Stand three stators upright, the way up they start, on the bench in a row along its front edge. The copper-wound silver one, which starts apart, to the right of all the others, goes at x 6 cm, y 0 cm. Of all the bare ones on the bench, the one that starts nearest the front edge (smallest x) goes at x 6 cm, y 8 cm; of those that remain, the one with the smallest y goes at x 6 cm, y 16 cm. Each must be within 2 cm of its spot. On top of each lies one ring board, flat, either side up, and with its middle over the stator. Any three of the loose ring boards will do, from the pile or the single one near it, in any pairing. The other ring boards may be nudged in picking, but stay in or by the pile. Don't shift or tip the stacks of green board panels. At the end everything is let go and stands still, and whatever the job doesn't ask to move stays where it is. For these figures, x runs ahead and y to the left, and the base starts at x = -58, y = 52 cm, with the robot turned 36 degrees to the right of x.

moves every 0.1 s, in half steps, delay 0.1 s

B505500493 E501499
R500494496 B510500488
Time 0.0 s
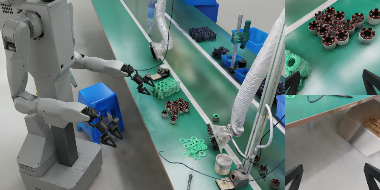C534 R469791556572560464468482407089e328763615 L517795695577561482464518408090e374763739 E500551

R500494496 B515500484
R501496497 B518500482
B519500481
B519500481
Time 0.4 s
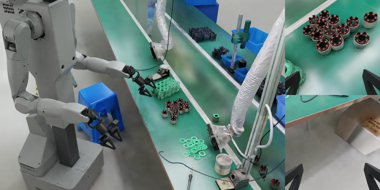C534 R468791551571560462465482408089e330763615 L521796688576561479461518410090e378763737 E500551

B519500481
B519499482
B520499482
B520499482
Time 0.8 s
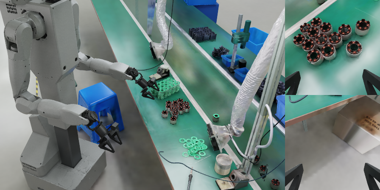C534 R468791545569560459462482409089e332763614 L526796680576561476458518411090e385763735 E500551

B520499481
B520499481
B519498481
B519498481
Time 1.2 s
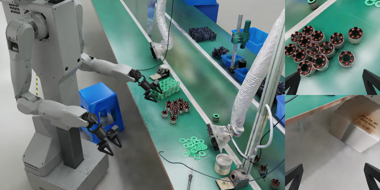C534 R467791538567560456458482411089e334763613 L530796671575561473454518413090e392763732 E500551

B519498482
B520498482
B520499481
B520499481
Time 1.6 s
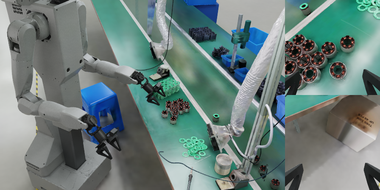C534 R466791532566560454455482413089e336763612 L534796663574561471451518415090e399763728 E500551

B520499481
B520498481
B520498482
B520498482
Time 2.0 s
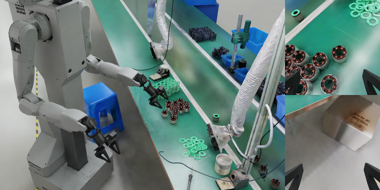C534 R465791526564560451451482415089e338763611 L538796654572561468448518417090e405763724 E500551

B519498482
B519498481
B519499481
B520499481
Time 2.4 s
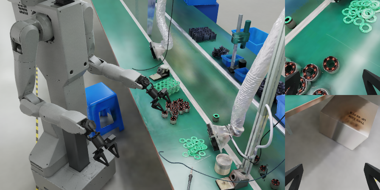C534 R464791520562560449448482416089e340763609 L542796645571561465445518419090e411763720 E500551

B520499482
B520498482
B520498482
B520498481
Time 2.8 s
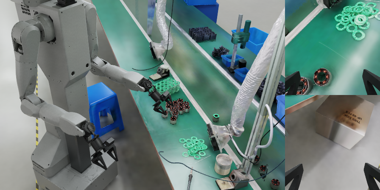C534 R462791514560560446445482419089e342763608 L545796636570561462441518421090e418763716 E500551

B520499481
B520499481
B520499481
B520499482
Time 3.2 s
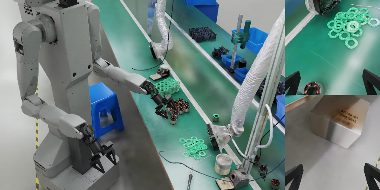C534 R460791508558560444442482421089e344763606 L548796626568561460438518423090e424763712 E500551

B520498482
B520498482
B520498481
B520499481
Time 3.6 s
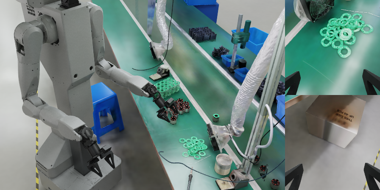C534 R458791502556560442439482423089e346763605 L550796617567561457436518426090e430763707 E500551

B520499481
B520499481
B520499481
B520499481
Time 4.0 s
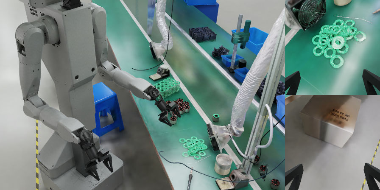C534 R456791496553560440436482426089e348763603 L552796607565561454433518428090e435763702 E500551

B520499482
B520498482
B520498482
B520498481
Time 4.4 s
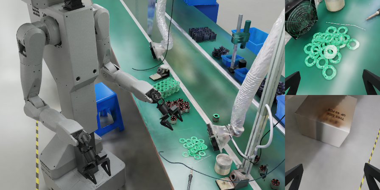C534 R453791490551560438433482428089e349763602 L554796598563561452430518431090e441763697 E500551

B520499481
B520499481
B515499487
B510499493
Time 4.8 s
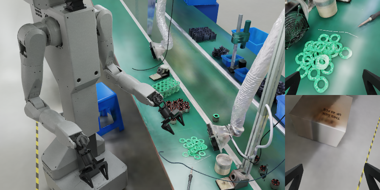C534 R451791485548560436430482431089e351763600 L555796588561561450427518434090e445763692 E500551

B505499497
hold
hold
hold
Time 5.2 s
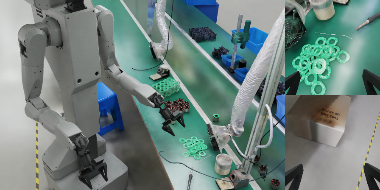C534 R450791484548560436430482431089e351763600 L556796587561561449427518434090e447763692 E500551

L499504521510504504471
L497508541519508506471
L504508564524512506485
L507510580524512506500
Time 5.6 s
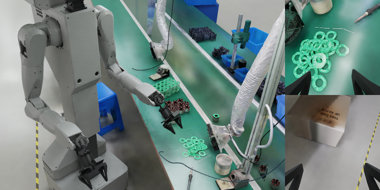C534 R450791484548560436430482431089e351763600 L555797592555568453423520439059e451761697 E500551

L504514578524512506500
L500514576524512509500
L500514576524514509500
L503508571521514506500
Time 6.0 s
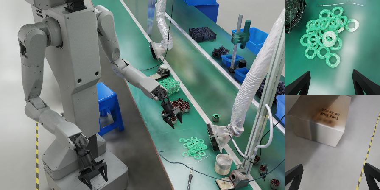C534 R450791484548560436430482431089e351762600 L555800607547579460417524450060e460756711 E500551

L503510573523516508500
L500512576525518512500
R497496500 L501504561522512509500e486466503
R499490501 L508500568524514509500e459498476
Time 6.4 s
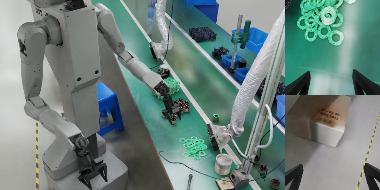C534 R450791483548560436430482431089e351760600 L555802621537587468410525465060e466749720 E500551

L494510568526516516500e465512476
R500506500 L476518543518514519500e480506487
R500508500 L492512555522516515500
R500504500 L504510566526520516500
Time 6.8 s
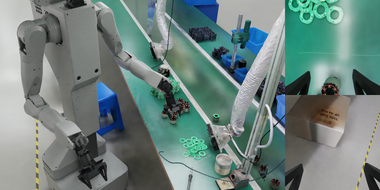C534 R450790483548559435430482431089e351758600 L554803630527593476405521476060e466747721 E500551

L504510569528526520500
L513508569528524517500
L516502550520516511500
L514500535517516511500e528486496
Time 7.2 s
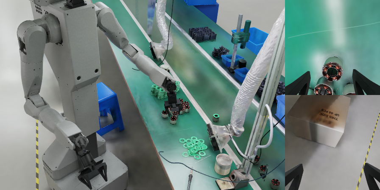C534 R450790483548559435430482431089e351758600 L553807641512599490401512493060e477740727 E500551

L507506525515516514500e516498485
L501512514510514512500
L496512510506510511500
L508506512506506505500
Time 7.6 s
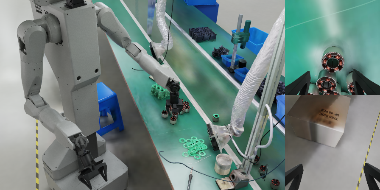C534 R450790483548559435430482431089e351758600 L553809645503600497400503504060e481739727 E500551

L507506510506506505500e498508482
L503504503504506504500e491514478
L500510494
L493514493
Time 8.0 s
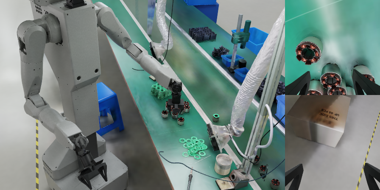C534 R450790483548559435430482431089e351758600 L555810646501600500400501506060e482739725 E500551

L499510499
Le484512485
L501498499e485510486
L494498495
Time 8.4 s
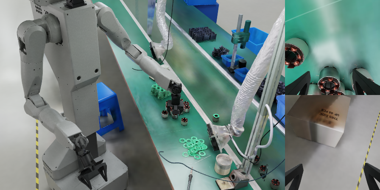C534 R450790483548559435430482431089e351758600 L555812647501600500400501506060e480741723 E500551

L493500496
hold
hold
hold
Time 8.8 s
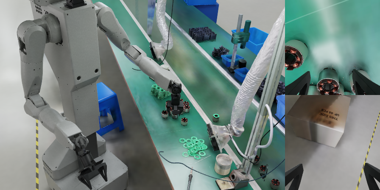C534 R450790483548559435430482431089e351758600 L554812646500600499400500506060e480742722 E500551

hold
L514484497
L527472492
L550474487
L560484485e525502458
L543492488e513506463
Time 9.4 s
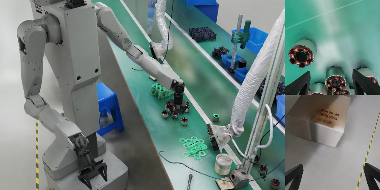C534 R450790483548559435430482431089e351758600 L562809645500600500400500507060e484741720 E500551

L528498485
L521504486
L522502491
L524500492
